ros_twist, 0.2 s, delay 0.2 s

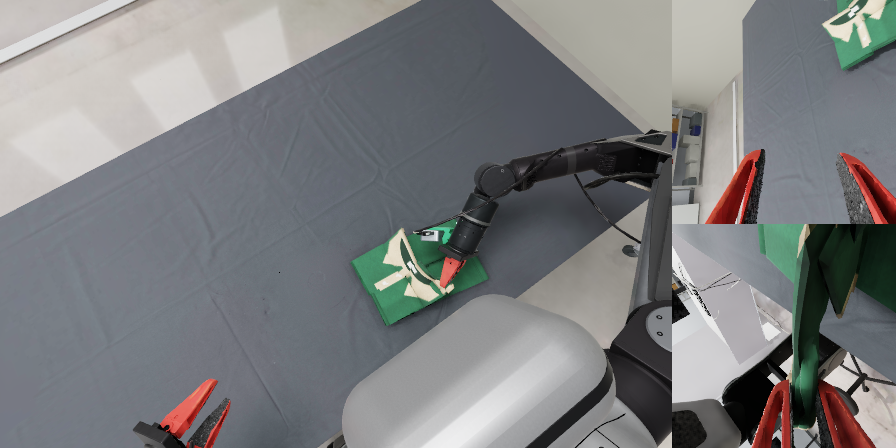R 209 -211 124, -42 70 -59, -10 -67 -73, 12. L 271 223 385, 38 -77 -51, -65 17 -75, 39. Camera 218 67 926, 27 -19 -94, -58 -82 0

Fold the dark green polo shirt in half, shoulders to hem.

right_twist: {linear: {x: -0.012, y: -0.054, z: -0.018}, angular: {x: 0.13, y: -0.01, z: 0.00}}
right_gripper: {position: 0.000}
left_twist: {linear: {x: 0.000, y: 0.000, z: 0.000}, angular: {x: 0.00, y: 0.00, z: 0.00}}
left_gripper: {position: 0.040}
